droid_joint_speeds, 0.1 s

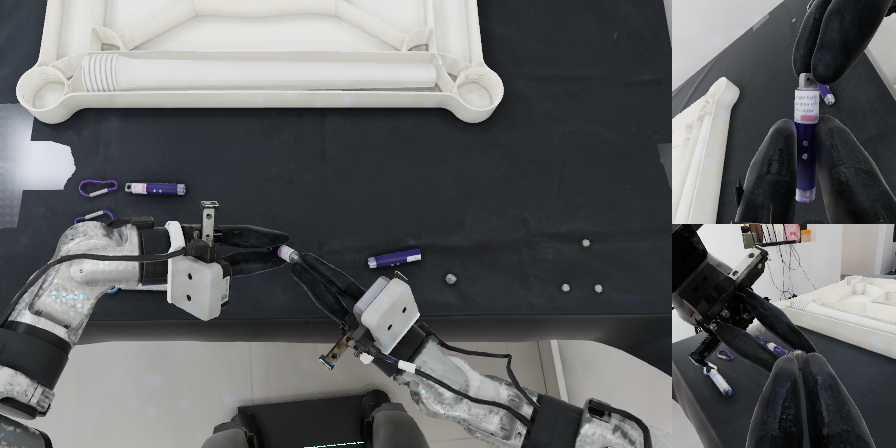R joints -29 -51 57 -19 40 -20 -16, 267 -7 126, 73 68 1, 68 -73 -8, 3. L joints -55 47 -43 25 -21 -38 -55, 290 22 114, 4 -93 -36, -81 18 -56, 12. Camera 149 -8 719, 26 -5 -96, -11 -99 3

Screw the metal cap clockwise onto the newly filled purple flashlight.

[0.16, 0.31, -0.01, -0.18, 0.19, 0.04, -0.46, 1.00, 0.00, 0.00, -0.01, 0.00, 0.00, 0.00, 0.00, 1.00]
